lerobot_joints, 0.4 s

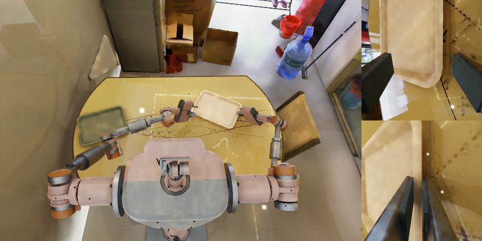R joints 118 -65 -83 -68 56 70 17, 608 -433 20, 60 42 -67, -34 -63 -70, 8. L joints -131 -99 164 -61 -27 36 56, 602 -130 58, 41 -64 -65, -62 32 -72, 58. Camera -193 -1 1250, 52 -3 -85, -2 -100 2
{"right_j1.pos": 117.9, "right_j2.pos": -65.1, "right_j3.pos": -83.0, "right_j4.pos": -67.9, "right_j5.pos": 55.7, "right_j6.pos": 69.6, "right_j7.pos": 17.4, "right_grip.pos": 10, "left_j1.pos": -131.5, "left_j2.pos": -99.3, "left_j3.pos": 163.6, "left_j4.pos": -61.1, "left_j5.pos": -26.7, "left_j6.pos": 35.6, "left_j7.pos": 56.3, "left_grip.pos": 75}

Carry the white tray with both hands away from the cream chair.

{"right_j1.pos": 117.9, "right_j2.pos": -65.1, "right_j3.pos": -83.0, "right_j4.pos": -67.9, "right_j5.pos": 55.7, "right_j6.pos": 69.6, "right_j7.pos": 17.4, "right_grip.pos": 0, "left_j1.pos": -127.0, "left_j2.pos": -100.6, "left_j3.pos": 158.1, "left_j4.pos": -61.7, "left_j5.pos": -23.9, "left_j6.pos": 37.3, "left_j7.pos": 61.8, "left_grip.pos": 29}
